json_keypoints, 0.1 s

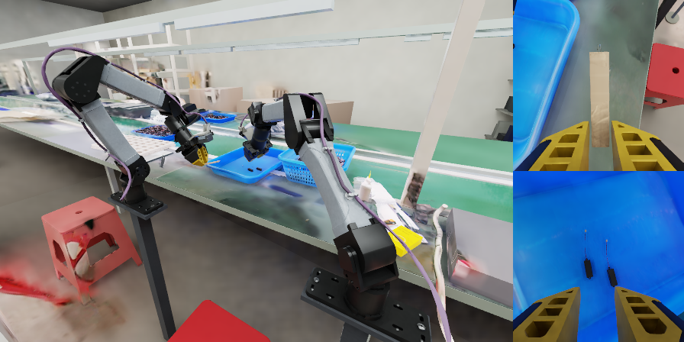R 395 131 79, 37 44 -82, 89 -42 18, 28. L 209 236 98, 14 -58 -80, -97 -25 1, 15. Camera -337 -324 397, 78 47 -40, 52 -86 0
{"right": {"points": [350.3, 78.3, 177.1, 373.2, 140.6, 74.3, 416.2, 120.5, 83.0]}, "left": {"points": [192.2, 306.5, 194.2, 192.3, 232.1, 98.4, 226.2, 240.7, 98.2]}}

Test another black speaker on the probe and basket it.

{"right": {"points": [345.8, 81.2, 164.7, 364.9, 143.5, 61.1, 408.9, 124.5, 69.2]}, "left": {"points": [192.3, 306.5, 194.2, 199.6, 233.9, 98.4, 219.0, 238.8, 98.3]}}
